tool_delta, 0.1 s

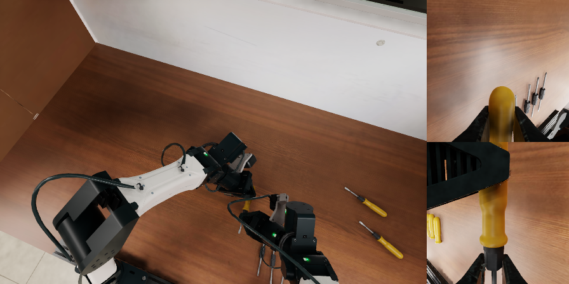R 88 685 75, -56 69 46, 66 71 -26, 13. L 106 686 141, 65 72 -26, 67 -70 -24, 17. Camera 771, 0 91 41, 100 0 0

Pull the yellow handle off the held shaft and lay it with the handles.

R497500499500500500487 L500500500500500500483
